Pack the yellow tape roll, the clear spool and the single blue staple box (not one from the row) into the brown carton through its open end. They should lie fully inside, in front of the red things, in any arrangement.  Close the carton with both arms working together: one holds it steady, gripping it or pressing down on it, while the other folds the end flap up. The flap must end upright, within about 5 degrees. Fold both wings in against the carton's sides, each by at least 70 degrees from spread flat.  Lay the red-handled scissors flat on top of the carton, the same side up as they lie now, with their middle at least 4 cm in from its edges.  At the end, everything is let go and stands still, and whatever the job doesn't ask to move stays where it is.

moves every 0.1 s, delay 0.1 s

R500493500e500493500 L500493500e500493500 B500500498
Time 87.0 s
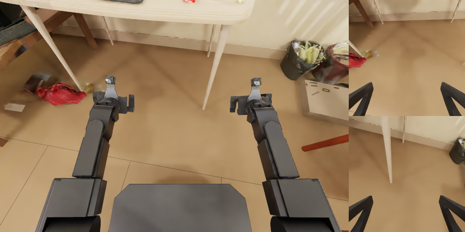C560 R576628347508555583599486499099e583602230 L445626348495555584599513498099e436603231

R497488499e498487499 L499488499e500487499
R497481499e498480499 L499481499e500480499
R498475499e499474499 L500475499e500474499
R499470499e500469499 L500470499e500469499
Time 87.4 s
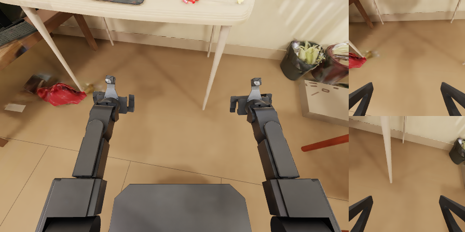C560 R576628347508555583599486499099e583602230 L445626348495555584599513498099e436602231

R500466500e500465500 L500466500e500465500
R499461500e499462500 L500462500e500461500
R498460500e498458500 L500458500e500458499
R498460501e498454499 L500458500e501454499
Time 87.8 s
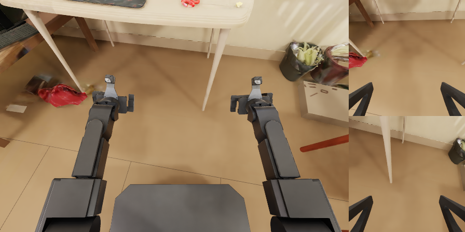C560 R570630346509555583599486499099e577606229 L439629346494556583599512498099e430606229

R499460501e498450500 L500458501e502450499
R500459500e498446499 L501459501e502446499
R501458501e497442499 L501458501e503442499
R501458501e496439499 L501457502e504439499
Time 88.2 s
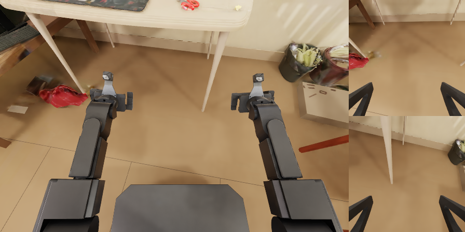C560 R571625349509556583599487499099e578605232 L440624349495556583599512498099e430605233

R501459501e495435499 L501456502e506435499
R501465502e494438499 L501463503e507438498
R501471502e493442499 L501469503e508442498
R500470502e492438499 L500468503e508438498
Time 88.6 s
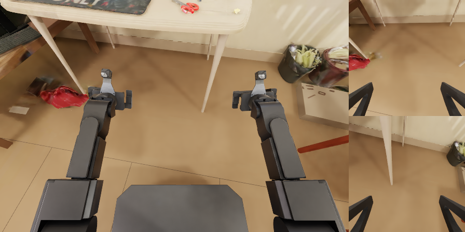C560 R570624347508555583599487499099e579606231 L439623347494556583599513499099e429606231

R501473501e492441499 L500471502e508441498
R500469502e492437499 L500466502e508437498
R501472502e492440499 L500470502e508440498
R500468502e492436499 L500466502e508436498
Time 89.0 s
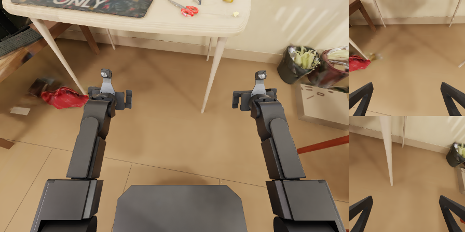C561 R571624348509555583599487498099e579606232 L440622349495556583599513498099e429606233

R501470502e492439499 L500469502e508439498
R501474502e492442499 L500472503e508442498
R501470502e492438499 L500468503e508438498
R501473501e492441499 L500471502e508441498
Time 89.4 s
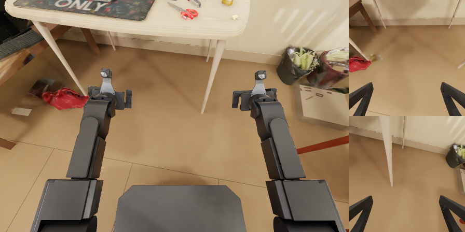C561 R576624345509555583599487498099e584607229 L445623347495555583599513498099e434607230

R501469502e492437499 L500466502e508437498
R501472501e492440499 L500470502e508440498
R501467502e492436499 L500466503e508436498
R501471502e492439499 L500470502e508439498
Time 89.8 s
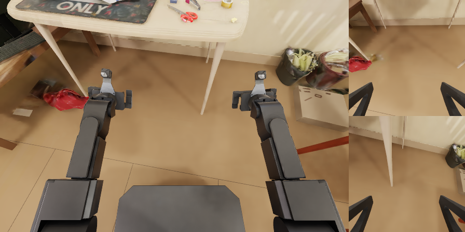C560 R571622348509555583599487498099e579604232 L440621349495556583599513498099e429604233

R501473502e492442499 L501472503e508442498
R501470502e492438499 L500469503e508438498
R501473501e492441499 L500471502e508441498
R501468502e492437499 L501466502e508437498
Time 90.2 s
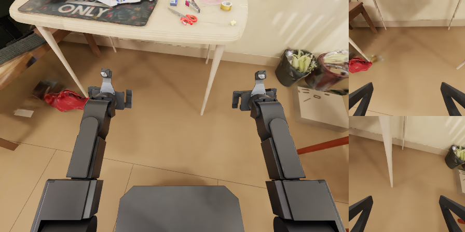C560 R570626345508555583599487499099e580609229 L440625345494555583599513499099e430609228

R501472502e492440499 L500470502e508440498
R501468502e492436499 L501467502e508436498
R501470502e492439499 L500470502e508439498
R501474502e492442499 L501473503e508442498
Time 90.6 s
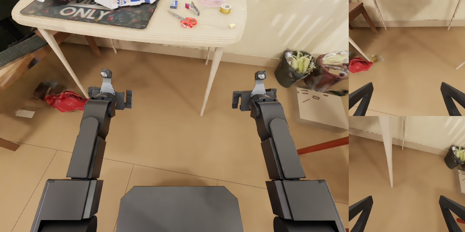C561 R572624352508555583599487499099e582606236 L442622351494556583599513499099e432606235

R501470502e492438499 L500469502e508438498
R501473501e492441499 L500471502e508441498
R501468502e492437499 L500466502e508437498
R501471502e492440499 L500471502e508440498
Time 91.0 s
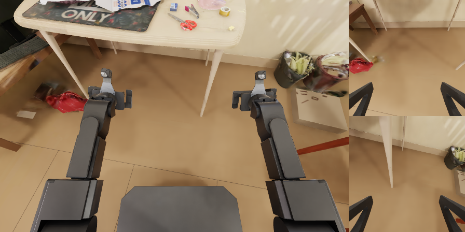C560 R569624347508555583599487499099e578606231 L438622347494555583599513498099e428606231

R501467502e492436499 L500466502e508436498
R501470502e492439499 L500470502e508439498
R501473502e492442499 L500473503e508442498
R501469502e492438499 L500469503e508438498
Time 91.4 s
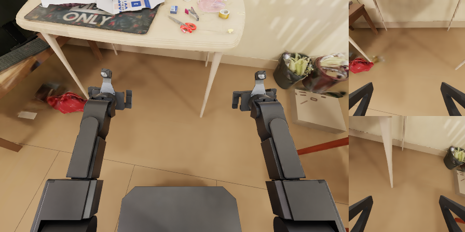C561 R576625347508555583599487499099e586607231 L446623347494555583599513499099e435607231

R501473501e492441499 L500471502e508441498
R501468502e492437499 L500466502e508437498
R501472502e492440499 L500470502e508440498
R501467502e492436499 L500466502e508436498
